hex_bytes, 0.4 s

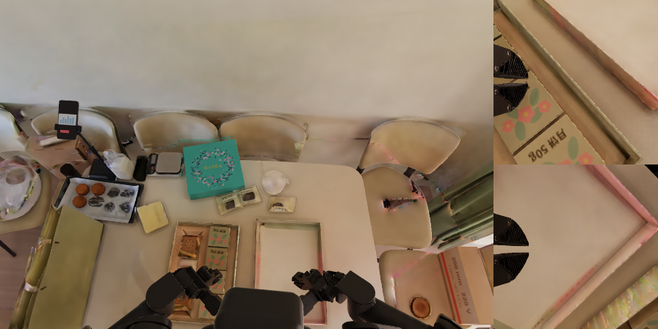R 203 1281 166, -36 91 20, -55 -38 74, 7. L -107 1277 179, 33 92 21, -64 38 -66, 5. Camera 1384, 1 88 47, 100 -1 0

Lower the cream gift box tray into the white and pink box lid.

9AD9AC90789C84B5D2EBB63B93476B76D7F5A58E83
